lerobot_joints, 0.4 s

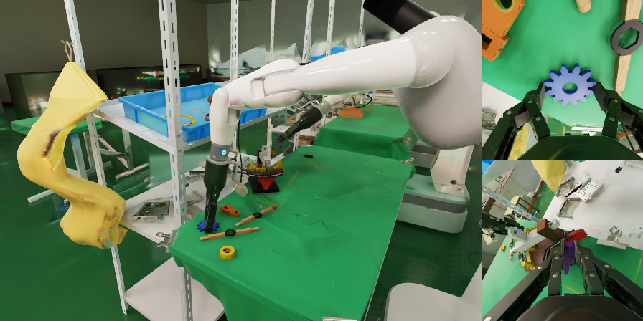R joints 82 -25 -77 65 -20 -47 30, 494 -194 168, 52 70 -49, 40 -71 -58, 16. L joints -111 65 99 -36 94 68 37, 514 335 7, 14 11 -98, -63 77 -1, 72. Camera 2 988 551, 47 -81 -35, -86 -51 0
{"right_j1.pos": 82.1, "right_j2.pos": -24.6, "right_j3.pos": -77.3, "right_j4.pos": 65.3, "right_j5.pos": -20.0, "right_j6.pos": -46.9, "right_j7.pos": 30.5, "right_grip.pos": 16, "left_j1.pos": -110.6, "left_j2.pos": 65.3, "left_j3.pos": 98.9, "left_j4.pos": -36.1, "left_j5.pos": 93.9, "left_j6.pos": 67.8, "left_j7.pos": 37.4, "left_grip.pos": 76}

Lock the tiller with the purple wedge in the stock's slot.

{"right_j1.pos": 73.1, "right_j2.pos": -28.9, "right_j3.pos": -66.1, "right_j4.pos": 66.5, "right_j5.pos": -13.4, "right_j6.pos": -43.9, "right_j7.pos": 9.1, "right_grip.pos": 0, "left_j1.pos": -110.6, "left_j2.pos": 65.3, "left_j3.pos": 98.9, "left_j4.pos": -36.1, "left_j5.pos": 93.9, "left_j6.pos": 67.8, "left_j7.pos": 37.4, "left_grip.pos": 63}
